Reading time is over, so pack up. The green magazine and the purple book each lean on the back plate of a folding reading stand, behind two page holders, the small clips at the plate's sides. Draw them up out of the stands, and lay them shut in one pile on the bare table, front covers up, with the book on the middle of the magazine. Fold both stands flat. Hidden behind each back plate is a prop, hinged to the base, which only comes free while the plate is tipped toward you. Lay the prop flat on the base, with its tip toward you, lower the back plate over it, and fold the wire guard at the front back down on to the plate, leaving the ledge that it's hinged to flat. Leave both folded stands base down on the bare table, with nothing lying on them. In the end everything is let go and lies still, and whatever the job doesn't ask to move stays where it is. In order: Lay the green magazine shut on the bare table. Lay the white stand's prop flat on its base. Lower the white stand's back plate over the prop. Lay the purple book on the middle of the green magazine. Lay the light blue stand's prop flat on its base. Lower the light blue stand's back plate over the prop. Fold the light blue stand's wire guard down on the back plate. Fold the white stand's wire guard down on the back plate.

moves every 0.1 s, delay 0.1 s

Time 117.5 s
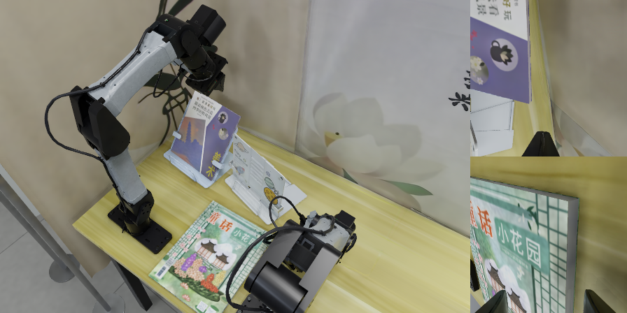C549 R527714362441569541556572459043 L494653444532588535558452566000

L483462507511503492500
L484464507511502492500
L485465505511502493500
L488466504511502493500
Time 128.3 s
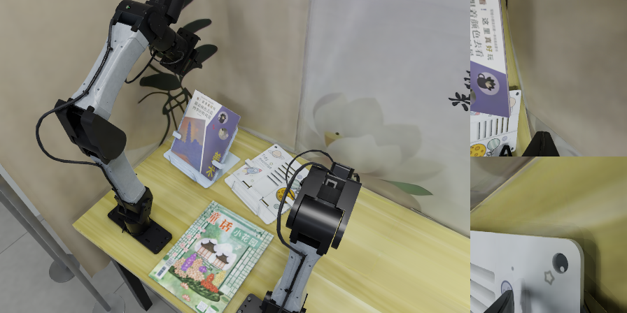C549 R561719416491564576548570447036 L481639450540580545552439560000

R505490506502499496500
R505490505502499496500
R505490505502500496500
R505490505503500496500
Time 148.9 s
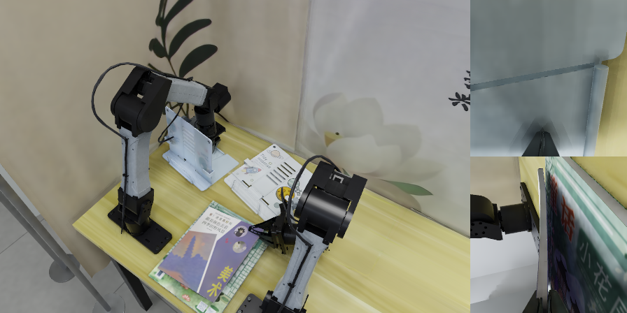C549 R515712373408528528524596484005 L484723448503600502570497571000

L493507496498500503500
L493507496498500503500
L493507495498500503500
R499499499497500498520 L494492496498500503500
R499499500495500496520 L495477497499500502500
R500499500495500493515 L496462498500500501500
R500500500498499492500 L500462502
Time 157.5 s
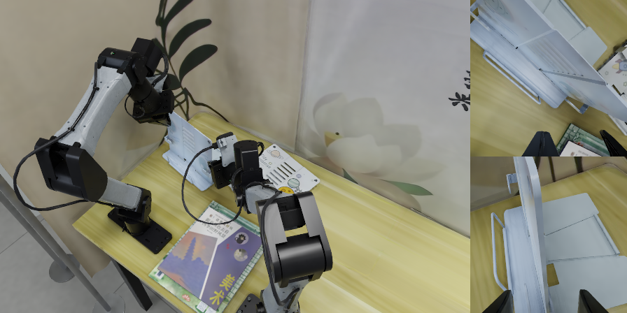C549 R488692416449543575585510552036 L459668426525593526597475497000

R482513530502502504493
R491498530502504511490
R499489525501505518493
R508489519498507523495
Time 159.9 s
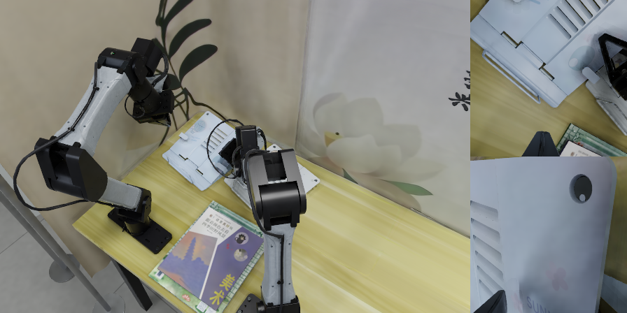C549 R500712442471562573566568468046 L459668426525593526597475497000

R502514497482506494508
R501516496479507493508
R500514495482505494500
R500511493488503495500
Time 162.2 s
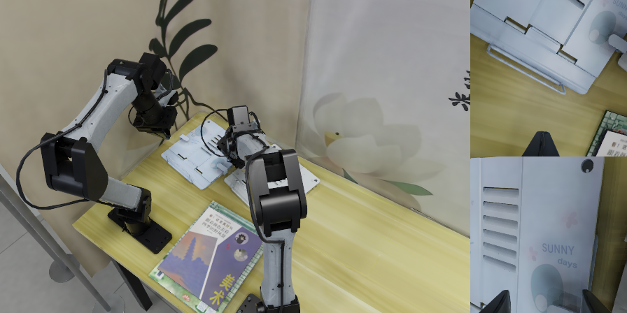C549 R501705435482581556568551447037 L456681424519597517596485475000

R513491459483505493491 L495532497499520508500
R515498454479506491491 L495535497499522509500
R517500449477507490487 L494541495498525511500
R518498448476508489491 L493543495497527511500
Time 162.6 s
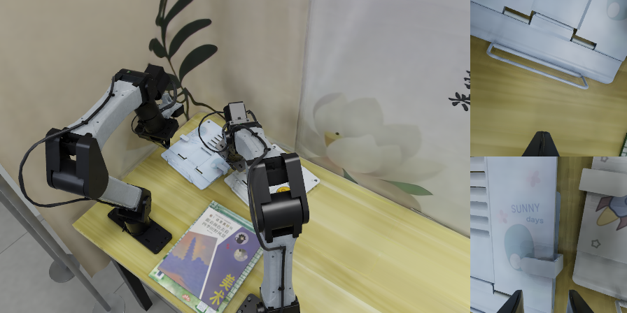C549 R502703424487590542569539438024 L454691423514598512591492459000

R516497460483506491495 L496530497499521508500
R517496462484506491492 L497527497499519507500
R517497463485506491493 L497525497500519506500
R516495464485506491500 L496528495498518507500
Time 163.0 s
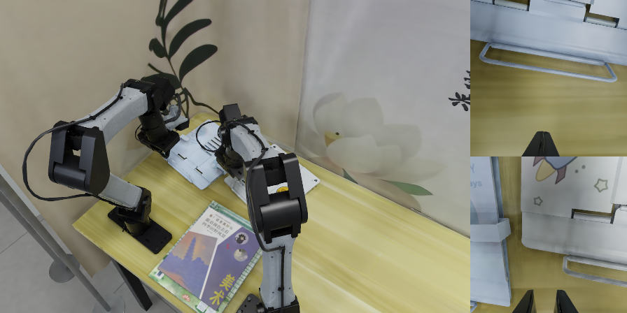C549 R504705414494597525568522430011 L452700423508599508582498443000

R514494473489505493500 L497522494498514506500
R513494476490504493491 L499513496498509503500
R514495478491504493491 L500507496499506502500
R513496479491503493500 L500506494498504501500
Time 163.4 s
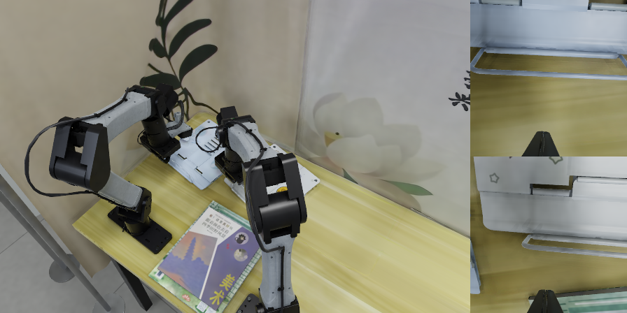C549 R505705407499599515567512426000 L451704423504600507575502434000

R512497480492503494500 L500506493498503501500
R512497482492503494500 L499506492497503501500
R512498482492503494500 L499505493497502501500
R512498482492503494500 L500503495
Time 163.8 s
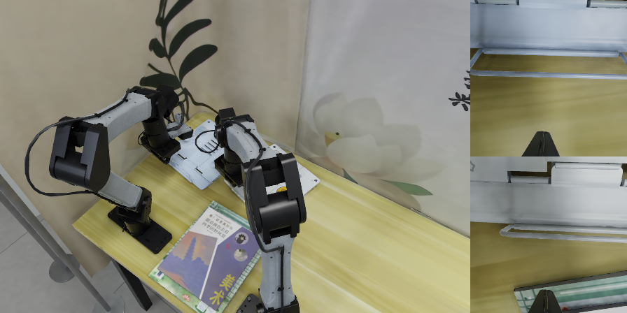C549 R505705403501600510566506425000 L451705423504600507574502432000

R512499483492502494500 L500502496
R512498486494502494500 L500502497
R512498489495502495500 L499501498
R511498491496502495500
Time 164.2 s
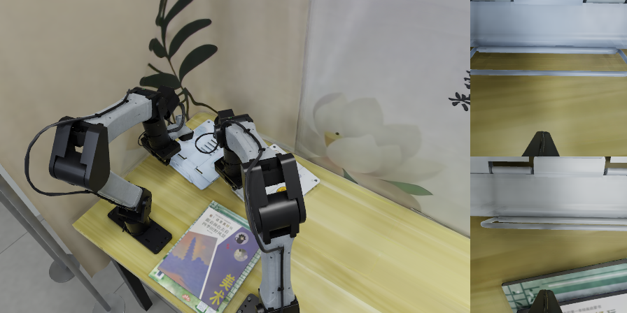C549 R505705401503600506565502424000 L452706422503600506573502431000

R511498492496501496500
R511498493496501496500
R510498493496501496500
R509499494497501496500
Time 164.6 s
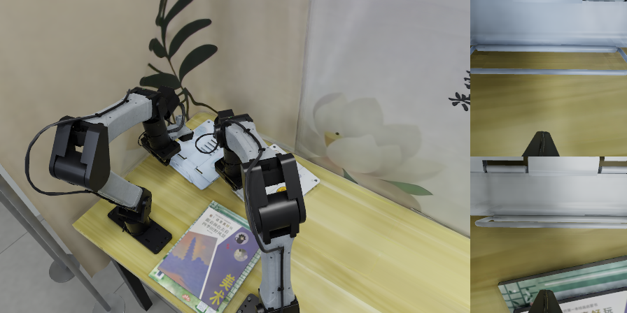C549 R506705400504600504565501424000 L451706422503600505573501431000

R508500495498501497500
R506501497
R503501499
hold
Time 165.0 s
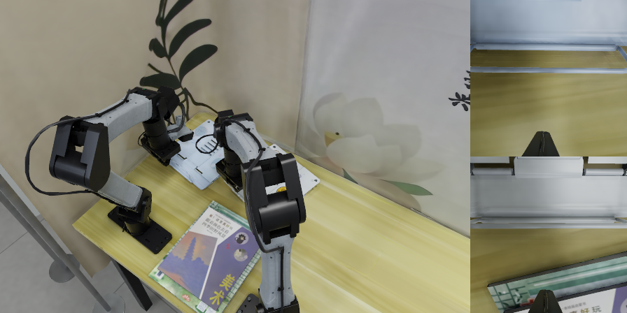C549 R507704399507600503565498424000 L451706422503600505573501431000

hold
hold
R502512500499500501500 L502511502500500501500
R504523501498501502500 L504523503499500502500
R506529504498501503500 L507527507
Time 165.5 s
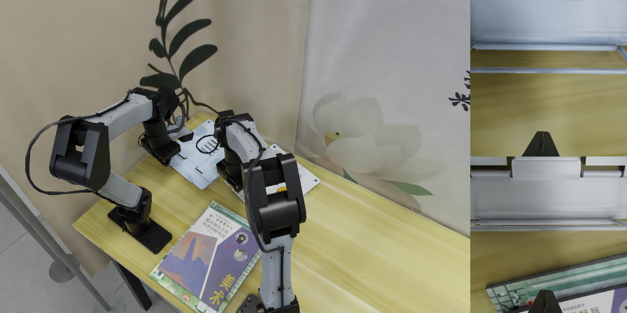C549 R508705399507600502564497423000 L451707422503600504573501431000

R507530507498500503500 L510524513501499501500
R506519511500499504500 L513511520504499500500
R506510513501498504500 L514504522504498499500
R506504514501497504500 L515499521504498499500
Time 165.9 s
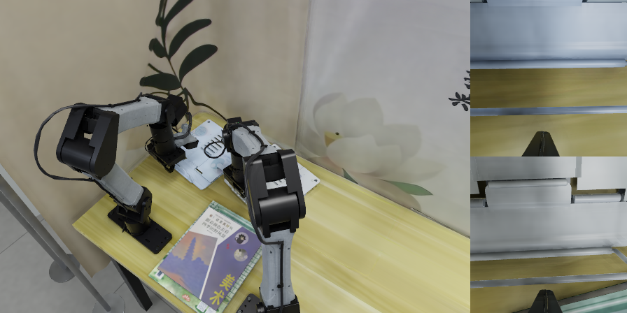C549 R513713400507600499562495422000 L454715423500600499571499430000

R507501515501497503500 L516495524505498499500
R507500516502497503500 L517494524505498499500
R508499515502498503500 L517494524505498499500
R508502514501498503500 L517495524505498499500
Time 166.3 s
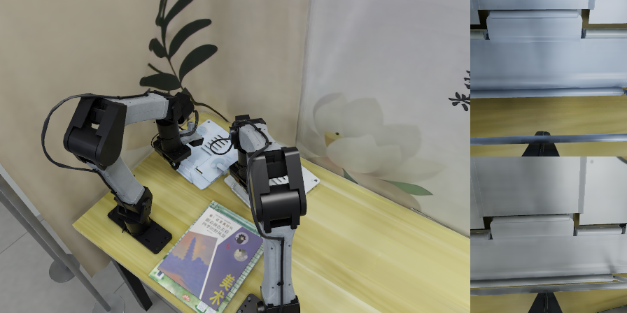C549 R516714404506600499562495422000 L457715426499600499571499430000

R508504515501498502500 L517495524505498498500
R506508512501497502500 L517497524505498498500
R504511510500497502500 L517499524505498498500
R502514509501497502500 L517503522505498498500
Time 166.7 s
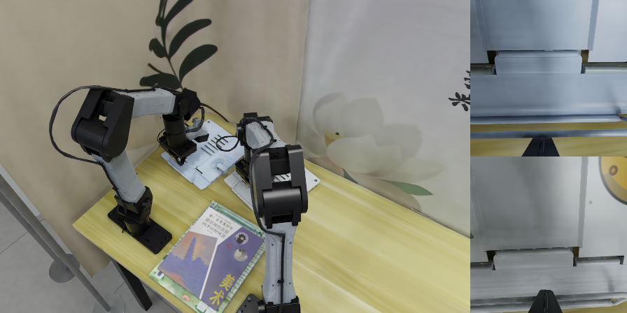C549 R520715407506600499562496422000 L461715430499600499572500430000

R500515509501498503500 L515506520505498498500
R498511507502498503500 L512504517505498498500
R497511505502498503500 L510504516505498498500
R497512503501498502500 L509504515505499498500
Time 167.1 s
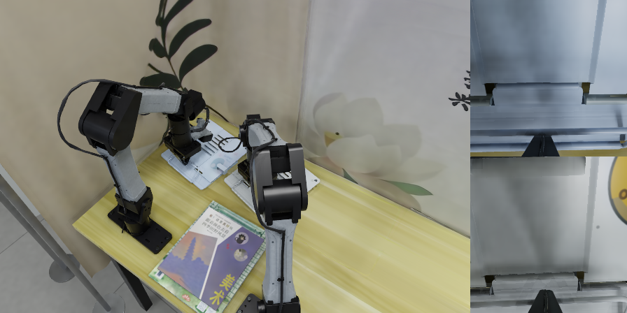C549 R522718409506600500563496422000 L463718433499600498572500431000

R497513503 L509505514505499498500
R496511502 L508506513505499498500
R497509501 L507507512505499498500
R497507500 L506508511505499498500
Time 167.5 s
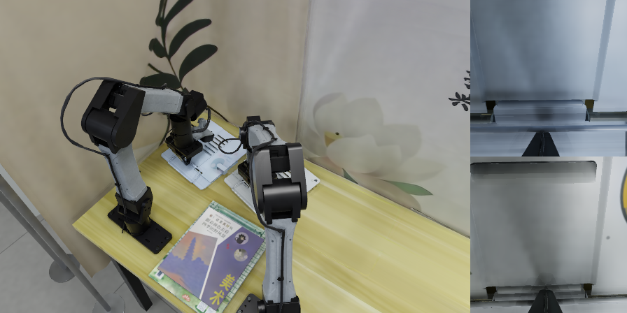C549 R522720409506600500563496422000 L464720434500600500572500431000

R497506500 L505508508503499499500
R497506500 L504506505
R497506499 L503504504
R497505499 L503503504
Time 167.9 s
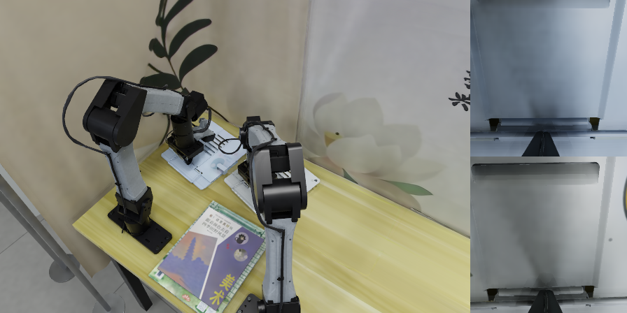C549 R522720409506600501563497423000 L465721436500600501572501431000

R497505498 L503503504
R497505498 L503503504
R497505498 L503503504
R498505498 L503503504
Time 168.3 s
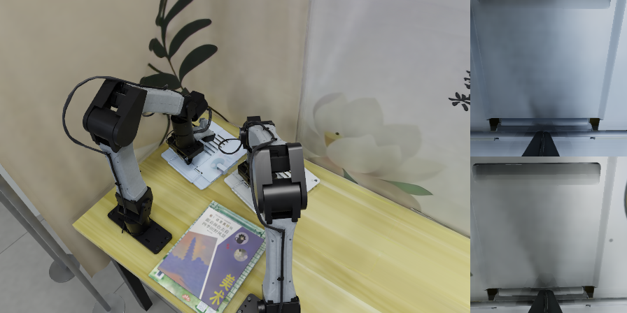C549 R522720409506600501564497423000 L465721436500600502572501431000

R498505498 L502503504
R498505498 L502503504
R498505498 L503503503
R498505498 L503503504
R498505498 L502503504
R498505498 L502503504
R495485496499500501514 L500483501502500499514
R493465494500500500507 L498463499503500498507
R490443493504500496528 L495442496506500494528
